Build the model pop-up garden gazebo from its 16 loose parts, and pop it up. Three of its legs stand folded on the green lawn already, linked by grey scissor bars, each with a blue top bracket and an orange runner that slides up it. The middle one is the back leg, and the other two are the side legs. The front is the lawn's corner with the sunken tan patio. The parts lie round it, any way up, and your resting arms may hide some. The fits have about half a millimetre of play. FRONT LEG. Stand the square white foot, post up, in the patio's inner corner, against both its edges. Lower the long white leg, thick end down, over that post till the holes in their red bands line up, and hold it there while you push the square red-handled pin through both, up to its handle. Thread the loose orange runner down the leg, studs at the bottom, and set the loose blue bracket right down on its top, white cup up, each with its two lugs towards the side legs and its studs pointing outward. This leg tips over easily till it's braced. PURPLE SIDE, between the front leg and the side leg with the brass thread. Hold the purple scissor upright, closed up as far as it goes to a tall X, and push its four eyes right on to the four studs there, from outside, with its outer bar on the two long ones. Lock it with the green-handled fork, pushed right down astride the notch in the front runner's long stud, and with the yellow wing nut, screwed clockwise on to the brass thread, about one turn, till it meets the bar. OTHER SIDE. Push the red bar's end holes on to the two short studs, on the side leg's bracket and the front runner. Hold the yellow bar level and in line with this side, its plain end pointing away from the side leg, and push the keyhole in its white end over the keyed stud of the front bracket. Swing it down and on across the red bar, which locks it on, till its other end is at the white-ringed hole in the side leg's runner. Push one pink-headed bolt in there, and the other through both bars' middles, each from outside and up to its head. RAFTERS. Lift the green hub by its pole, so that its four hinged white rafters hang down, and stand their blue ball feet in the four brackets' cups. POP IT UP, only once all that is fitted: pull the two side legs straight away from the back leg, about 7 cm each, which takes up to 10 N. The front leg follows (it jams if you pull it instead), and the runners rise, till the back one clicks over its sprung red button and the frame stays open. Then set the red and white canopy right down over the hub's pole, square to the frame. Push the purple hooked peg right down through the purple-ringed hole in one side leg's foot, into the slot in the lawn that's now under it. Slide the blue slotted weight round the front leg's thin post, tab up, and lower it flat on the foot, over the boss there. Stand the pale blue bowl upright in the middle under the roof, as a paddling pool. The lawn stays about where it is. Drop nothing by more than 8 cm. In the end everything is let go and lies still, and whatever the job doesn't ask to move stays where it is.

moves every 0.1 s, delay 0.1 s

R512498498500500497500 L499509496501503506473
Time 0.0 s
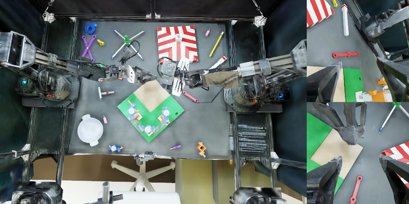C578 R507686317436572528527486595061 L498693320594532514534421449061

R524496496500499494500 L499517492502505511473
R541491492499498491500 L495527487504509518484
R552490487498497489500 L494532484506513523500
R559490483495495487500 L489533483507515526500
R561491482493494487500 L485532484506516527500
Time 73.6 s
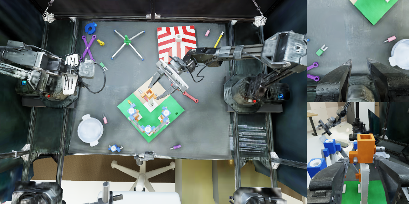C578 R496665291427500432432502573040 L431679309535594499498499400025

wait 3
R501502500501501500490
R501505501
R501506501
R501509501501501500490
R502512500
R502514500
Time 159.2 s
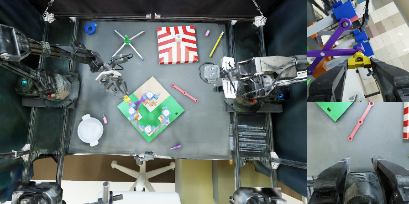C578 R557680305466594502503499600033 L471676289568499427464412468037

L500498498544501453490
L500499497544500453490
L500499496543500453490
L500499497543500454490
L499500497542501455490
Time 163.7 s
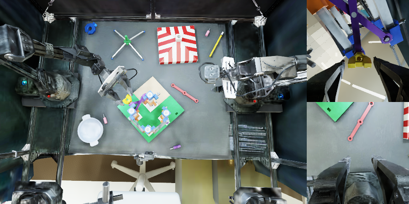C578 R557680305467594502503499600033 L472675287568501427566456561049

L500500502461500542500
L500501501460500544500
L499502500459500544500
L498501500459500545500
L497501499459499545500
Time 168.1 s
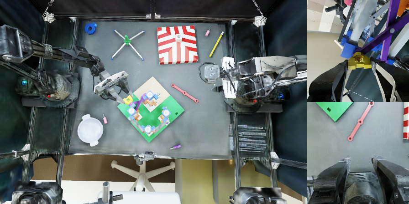C578 R557680305467594502503499600033 L472674286567501426567540562037

L499502499525501473490
L499502499525501473490
L499503498526501473490
L500503497526501473490
L501503496526501473490
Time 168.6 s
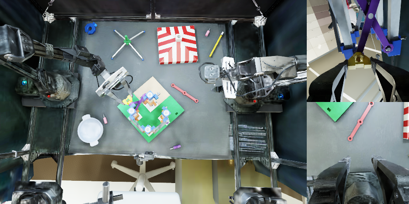C578 R557680305467594502503499600033 L472675286568501427572481567037

L502503495519501481490
L502503495511501488490
L502502496506501494490
L501502497503501497490
L500502498
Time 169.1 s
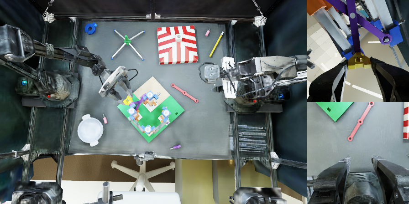C578 R557680305467594502503499600033 L473675286568501427564452560037

L499502499
L500500500500500500490
L500500500
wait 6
L500501499500500500514
L500500500500500500514
L500501499500500500512
hold
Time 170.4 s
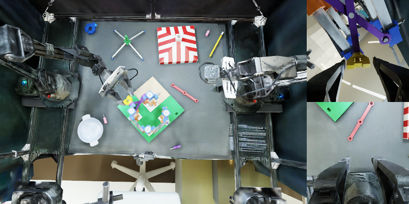C578 R557680305467594502503499600033 L473675286569501427564452560049

hold
hold
hold
L499502499485501517500
L499502500470501534500
L500501500461501543500
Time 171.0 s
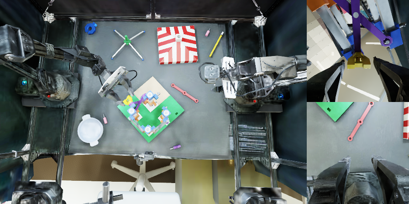C578 R557680305467594502503499600033 L473675286568501427569467564049

L499501499459500544500
L499501499459500544500
L498502500459500545500
L499500501459499545500
L498500500459499545500
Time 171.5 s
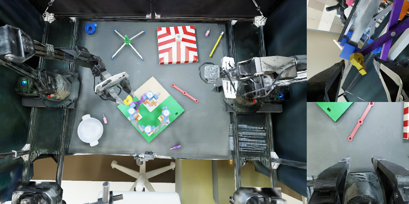C578 R557680305467594502503499600033 L473674286566502425560559554049

L498500500459499545500
L498500500458499545500
L498500500458499545500
L499500500459499545500
L499500500459499545500
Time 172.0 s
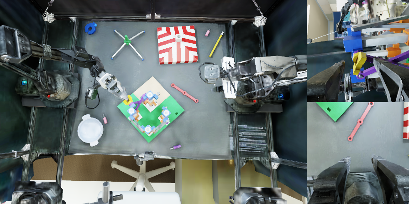C578 R557680305467594502503499600033 L473674287565500424497600497049

L499499501459499545500
L499499501459499545500
L499498501459499545500
L501498501475499528500
L502497503490499510500
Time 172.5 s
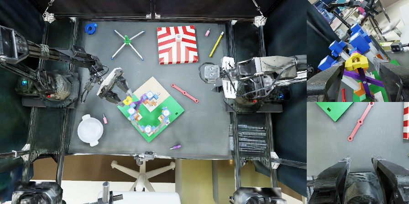C578 R557680305467594502503499600033 L473675287565499424437555445049

L502496503498499501460
L502497503499499500460
L500499500499500501463
L500499500499500501463
L500499500500500501463
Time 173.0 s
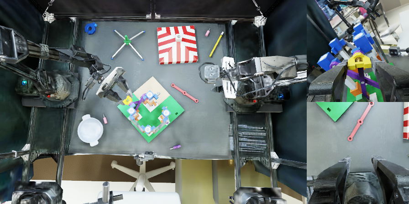C578 R557680305467594502503499600033 L474674287566499425435549442037

hold
hold
hold
hold
L500499500509500489490
L501499499519500479490
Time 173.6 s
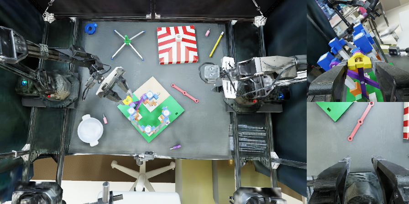C578 R557680305467594502503499600033 L474674287566499425436551443037

L502499497524500473490
L500500500500500500490
L500500500500500500490
hold
L500500500504500496490
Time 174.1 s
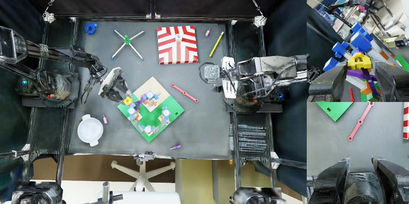C578 R557680305467594502503499600033 L474674287566500425446569452037

hold
hold
hold
L500500500501500499520
L500500500500500499520
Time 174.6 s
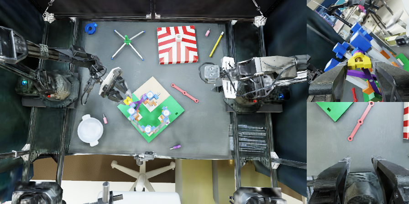C578 R557680305467594502503499600033 L474674287566500425447571454038

L500500500500500500517
hold
hold
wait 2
R494510501499505497510 L496501506
R487520502498510494510 L491500512
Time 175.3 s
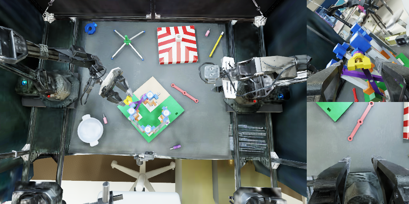C578 R557681305467594502503499600035 L474674287566500424448572455055

R478534503497517491506 L496501528503492502500
R473545505496522488500 L503502541506484504500
R471551505496524487500 L517502545508475507500
R469551505495524487500 L529500549508468508500
R470546504496522489500 L529498546505466510500
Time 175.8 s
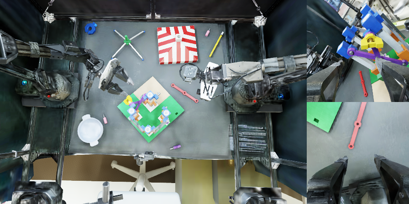C578 R547699306485599504532501595043 L476673300579509440454574450056

R472542504496521490500 L525494544502467511500
R478532503497517493500 L517491543499467511500
R483525503498513495500 L510490542497467511500
R489512502499507498500 L498492537493469513500
R494503501500503500500 L490495533491470514500
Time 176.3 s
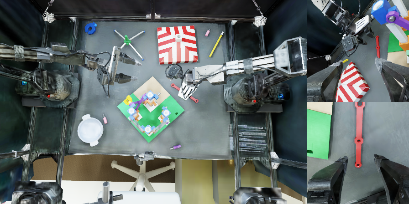C578 R539716308501600501555499583043 L484672319596526485471567431056

R497497500 L481498525489471515500
R497496500 L474502517486473517500
R497496500 L466506507484476518500
R497495500 L461507502486478519500
R497496500 L453510490483482522500
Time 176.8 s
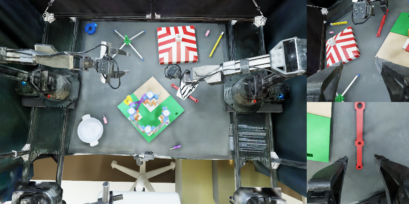C578 R538716308501600501557498582043 L473674327585551515490545411056

R498497500 L448511481481484524500
R498496500 L442510472481488525500
R499497500 L439510467481491526500
L442506467483495524500
L445503469486497522500
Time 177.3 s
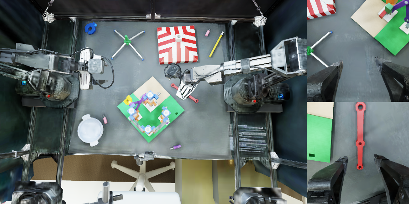C578 R537716308500600501557499582043 L447680317556582511498514401056

L458499475490499517500
L468498481493501513500
L484498491497501508500
L495498497499500504500
L502499500
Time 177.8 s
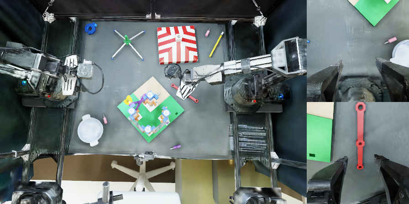C578 R537715308500600501557499582043 L431680308538593499498500400056

L503499501
L503499501
L503499502
L503499501
L502500502
hold
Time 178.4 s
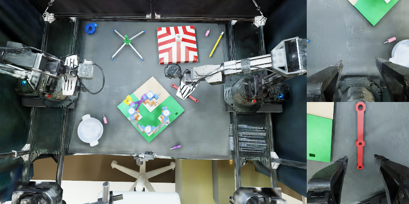C578 R537715308500600501557499582043 L431680308537593499498500400056

hold
hold
R501507500
R501515500
R502527500
R504536500499501498500
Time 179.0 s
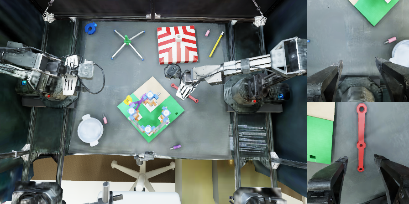C578 R537718308498600501557500582043 L431680308537593499498500400056

R504534500
R504530500
R504523501
R505519500
R504512500
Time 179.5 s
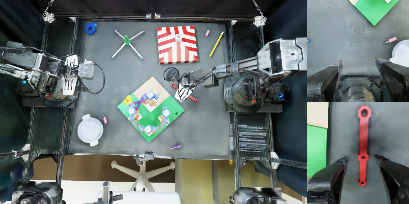C578 R536728308498600501557501582043 L431680308537593499498500400056

R505508501
R505506500
R505505501
R505505501
R505505501
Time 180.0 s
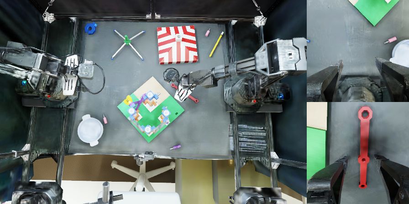C578 R537730308498600501557501582043 L431680309537593500498500400056

R503503500
R503502500
R503502500500500499460
R503502500500500499460
R502502499500500499470
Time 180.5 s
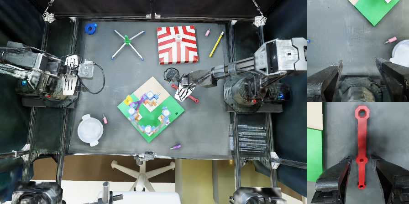C578 R537730309499600501558500582025 L431680309537593500498500400056

R501502498500499499481
R502502498500499499481
R501502498500500500481
R502502498
R501502498
R500501498
R500501498
R500501498
R500501498
R501502498
R501502498
R501494499
R499486499
R496472498502494506490
R490460499504489513490
R488465497507482520490
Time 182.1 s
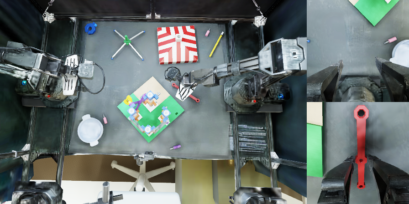C578 R538726309497600502556500583020 L431680309537593500498500400056

R488474496508478523490
R485480494509476525490
R486483494509475525490
R485483493509474526490
R485483493508474526490
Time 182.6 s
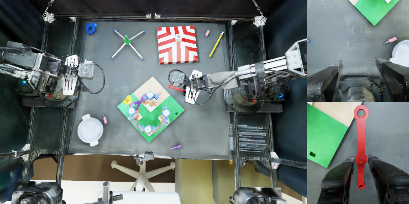C578 R533717307463593507525503597020 L431680309537593500498500400056

R483482492508475526490
R484481491508476526490
R484480491508475526490
R484480492508476526490
R483479491507476526490
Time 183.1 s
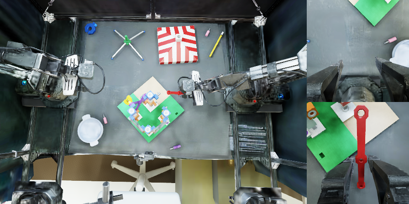C578 R527710303431572496487493599020 L431680309537593500498500400056

R483478490506476526490
R483478488503476525490
R484480487502475525490
R484480486500475525490
R485479486497475525490
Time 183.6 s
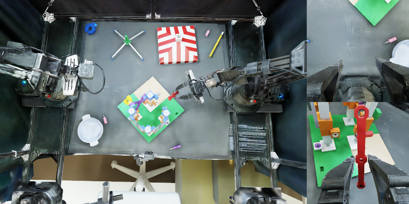C578 R520701298414542470457475587020 L431680309537593500498500400056

R484477487494476525490
R483476488492476525490
R482479487491479523490
R481483485491482519490
R483488486494489513490
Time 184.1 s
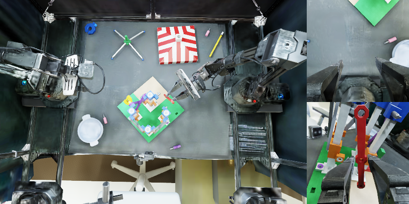C578 R513693292421508439441463572020 L431680309537593500498500400056

R485493486497493507490
R491496490499496503490
R495496495
R497497499
R498497499
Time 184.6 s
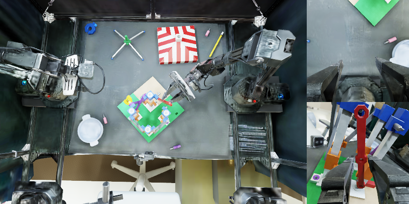C578 R510691289426500433438461568020 L431680309537593500498500400056

R498497499
R498497498
R499497498
R499498499
hold
hold
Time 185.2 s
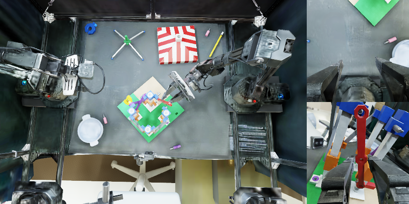C578 R509691288426499432438461568020 L431680309537593500498500400056

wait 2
R498500498
R496499496501500501490
R497500498
R498501499
R499502501
R500502501
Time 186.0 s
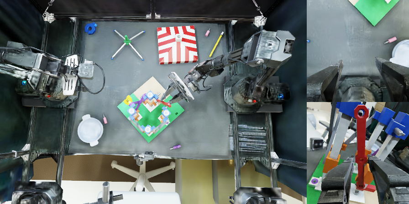C578 R508690287427498432438460568020 L431680309537593500498500400056

R500502501
R500502501
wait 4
R498501499
R496500497500501499490
R495500495
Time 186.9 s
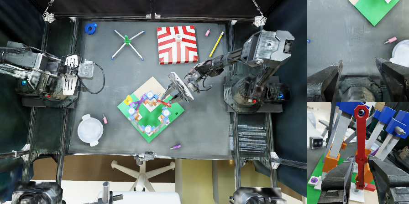C578 R508691287426499433438460568020 L431680309537593500498500400056

R495500494
R494499494
R493498494
R494499496
R497500497
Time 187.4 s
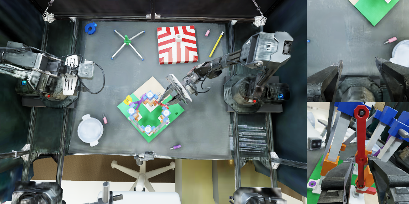C578 R506691285426500433439460568020 L431680309537593500498500400056

R498499498
R498499499
hold
R500500500
R500500500
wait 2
R500499499500500500514
R500499500500500500510
R500499500500500500508
hold
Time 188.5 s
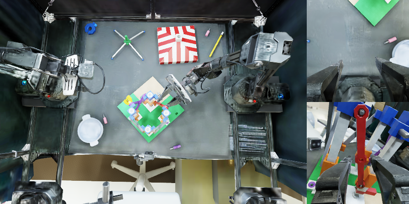C578 R505691285426500433439460568029 L431680309537593500498500400056

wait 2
R506500505
R511500510
R522501525501506496506
R531501536502512492506
R533505541503519487500
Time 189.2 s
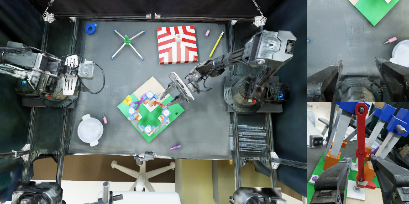C578 R510691289424502435439461569033 L431680309537593500498500400056

R532509542503525483500
R531511541503529482500
R532513540502530482500
R533515542499531483500
R533515545498532483500
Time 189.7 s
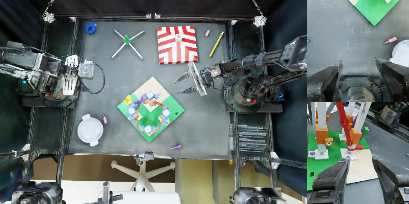C578 R523694306409525468461471588034 L431680309537593500498500400056

R533516545496532484500
R534515545494532486500
R535517543492532487500
R535517544490533487500
R534517541488532488500
